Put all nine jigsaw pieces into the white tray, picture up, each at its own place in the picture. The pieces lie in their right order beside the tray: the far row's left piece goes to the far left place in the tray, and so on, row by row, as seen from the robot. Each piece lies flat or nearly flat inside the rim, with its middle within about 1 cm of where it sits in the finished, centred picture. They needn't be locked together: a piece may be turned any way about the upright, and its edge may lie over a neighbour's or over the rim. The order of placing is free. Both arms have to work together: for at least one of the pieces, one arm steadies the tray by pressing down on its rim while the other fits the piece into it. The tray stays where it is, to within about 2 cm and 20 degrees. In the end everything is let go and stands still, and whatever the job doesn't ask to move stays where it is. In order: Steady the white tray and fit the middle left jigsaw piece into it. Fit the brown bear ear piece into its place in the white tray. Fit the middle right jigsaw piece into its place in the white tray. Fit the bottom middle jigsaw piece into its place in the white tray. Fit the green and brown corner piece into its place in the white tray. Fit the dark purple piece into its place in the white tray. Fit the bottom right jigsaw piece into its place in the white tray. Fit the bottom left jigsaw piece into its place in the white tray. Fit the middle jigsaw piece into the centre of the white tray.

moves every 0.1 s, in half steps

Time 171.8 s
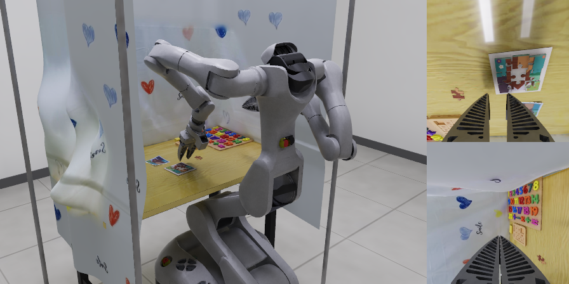C520 R536640757441537571522593470000e605642620 L468695733471587540419500442036e460556651

L568506621502518501500e537552552
L569508598500514500500e536548544
L557506572498510499500e530540533
L539508541498506499500e520526520
L515506516e508512509
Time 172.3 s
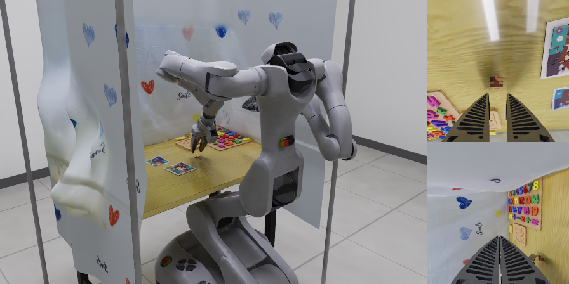C520 R536640757441537571522593470000e605642620 L481695753475587543414501449036e467565660

L505504504
L503500503
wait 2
L502506501
L500514500
L499518502
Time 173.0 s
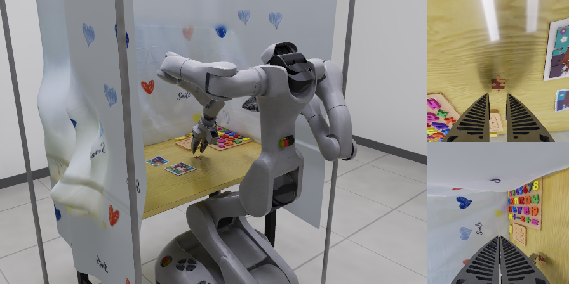C520 R536640757441537571522593470000e605642620 L481697753475587543414500449036e468567661

L499518502
L499516502
L498514499
L498510499
L500508500
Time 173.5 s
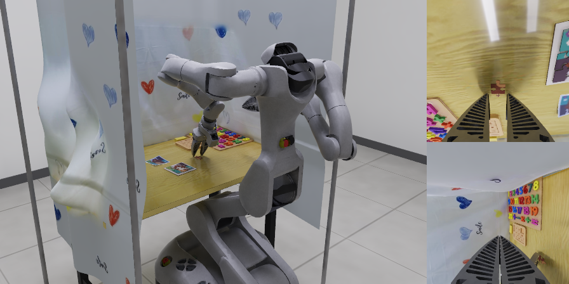C520 R536640757441537571522593470000e605642620 L481700753475587543414500449036e468569661

L501508498
L501508496
L501506496500500500495
L500502497500500500495
L498502499500500500494
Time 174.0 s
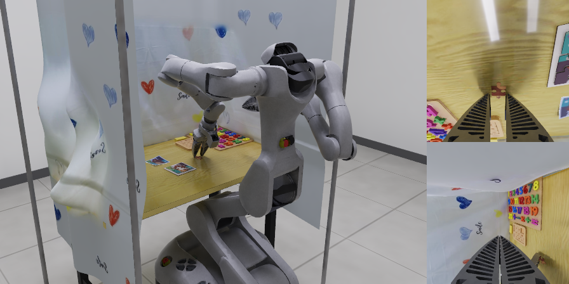C520 R536640757441537571522593470000e605642620 L482701752475587543414500449031e468569661

L498502499500500500494
L498502499500500500494
L498502499500500500494
L498502499500500500494
L498502499500500500494
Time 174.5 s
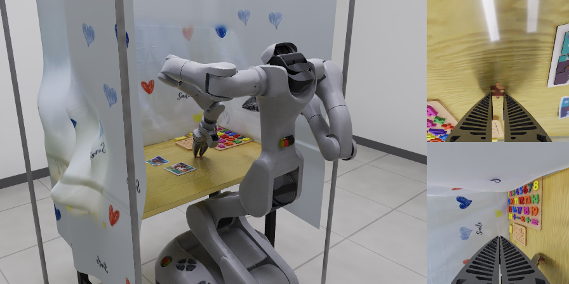C520 R536640757441537571522593470000e605642620 L482701752475587543414500449023e468569661

L498502499500500500494
L498502499500500500495
L498502499500500500495
L498490499500500500507
L498478499
L497470500
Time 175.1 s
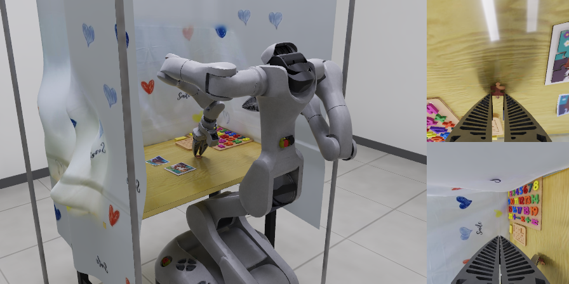C520 R536640757441537571522593470000e605642620 L481698752475587543414500450023e467568661

L500474500
L500486500
L501496498
hold
hold
L488498487500496500500e491494492
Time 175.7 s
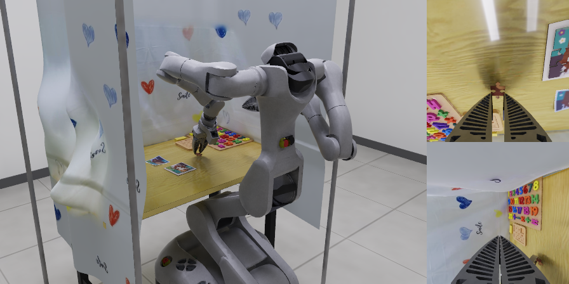C520 R536640757441537571522593470000e605642620 L481696752475587543414500449023e466565659

L455500451499490502500e471484475
L417502406497482500500e451470453
L404498375497476497500e441462434
L415490368497472495500e440460426
L441486384498476493500e450468432
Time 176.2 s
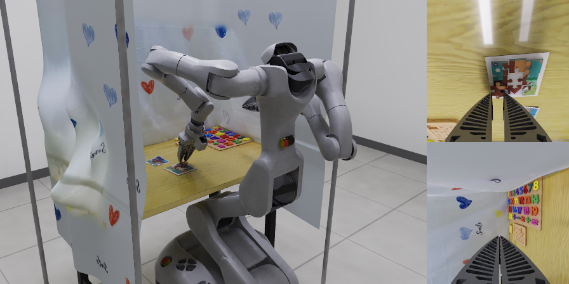C520 R536640757441537571522593470000e605642620 L464697725470589535423500436023e455559648

L465488423498484496500e469478453
L486492470501492498500e488490480
L495496493
hold
hold
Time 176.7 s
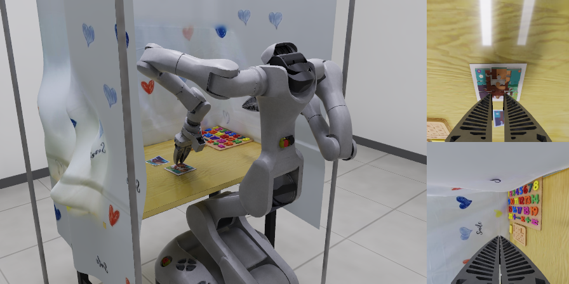C520 R536640757441537571522593470000e605642620 L461696718470589534427501432023e452557642

hold
L497510500500498500490
L498522499500496500490
L501520498500498500514
L501510498498500499509
L499500502500500500505
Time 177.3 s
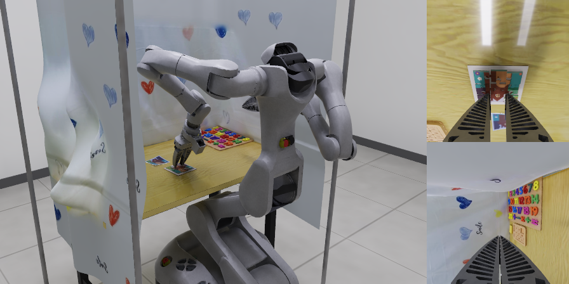C520 R536640757441537571522593470000e605642620 L460698718469589533428501431031e452559643

hold
L503490500
L500480500
L502472501500500500540
L502470501500500500540
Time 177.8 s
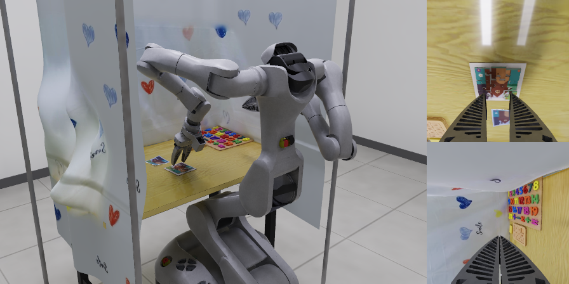C520 R536640757441537571522593470000e605642620 L460695718469589533428501431058e452556642

L502468501500500500540
L501468498500500500540
L501480498498500499540
L500480500498500499524
L500474500500500500509
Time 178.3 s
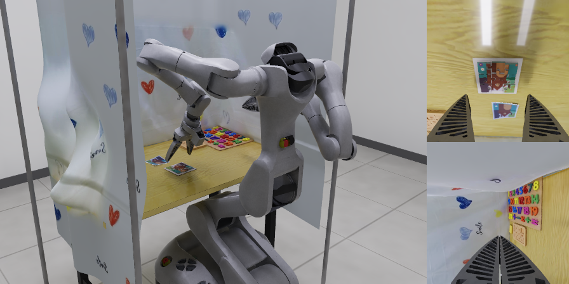C520 R536640757441537571522593470000e605642620 L460689718469589533428501431118e452552640

L502468501
L503468500
L500480500
L500494500
hold
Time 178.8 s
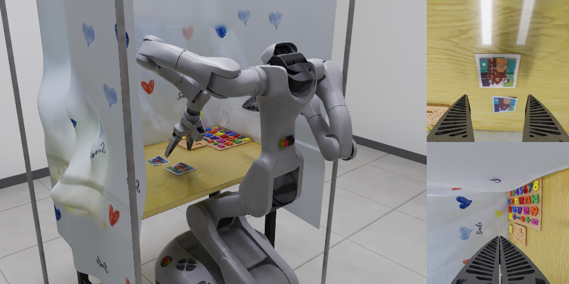C520 R536640757441537571522593470000e605642620 L460684718469589533428501431118e452549638

hold
R500500500500500500540
R500500500500500500540
R500500500500500500540
R500500500500500500540
R500500500500500500540
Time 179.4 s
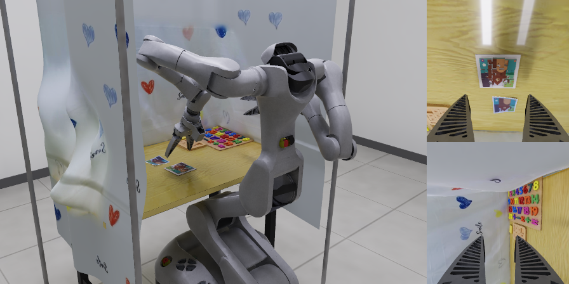C520 R536640757441537571522593470071e605642620 L460684718469589533428501431118e452549638

R500500500500500500540
R500500500500500500540
R500500500500500500527
R500500500500500500511
hold
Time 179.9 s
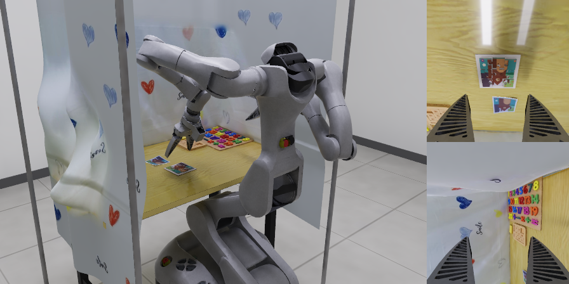C520 R536640757441537571522593470119e605642620 L460684718469589533428501431118e452549638

hold
hold
hold
hold
hold
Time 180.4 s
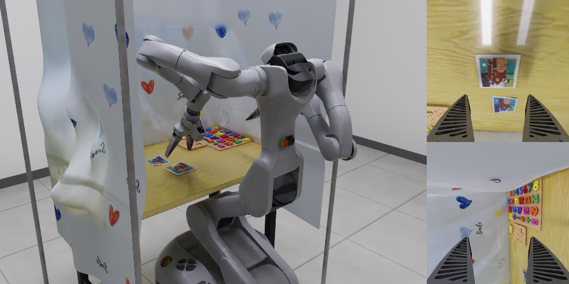C520 R536640757441537571522593470119e605642620 L460684718469589533428501431118e452549638

hold
hold
hold
hold
hold
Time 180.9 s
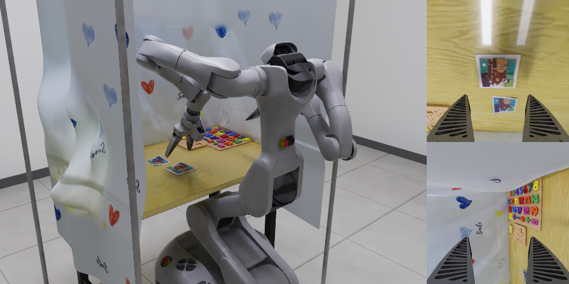C520 R536640757441537571522593470119e605642620 L460684718469589533428501431118e452549638

hold
hold
hold
hold
hold
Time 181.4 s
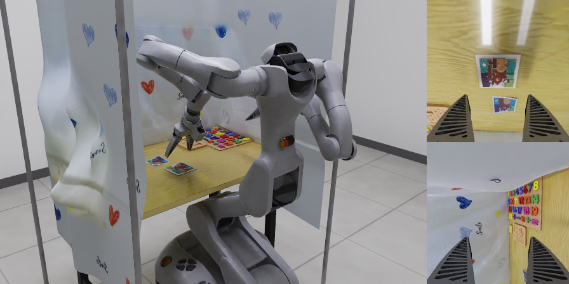C520 R536640757441537571522593470119e605642620 L460684718469589533428501431118e452549638

done
